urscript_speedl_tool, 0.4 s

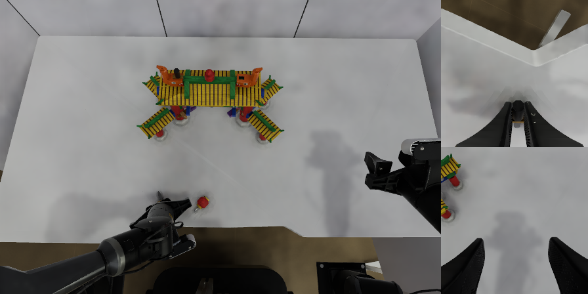R 319 518 137, -4 71 70, 100 0 6, 59. L -143 733 62, -14 94 32, -91 1 -42, 10. Camera 750, 0 96 29, 100 0 0

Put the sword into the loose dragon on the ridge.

speedl(in_tool([0.014, -0.039, 0.027, 0.22, 0.01, 0.15]), a=5) # right
rq_move(101) # right
speedl(in_tool([-0.015, -0.006, -0.039, 0.01, 0.02, -0.02]), a=5) # left
rq_move(255) # left
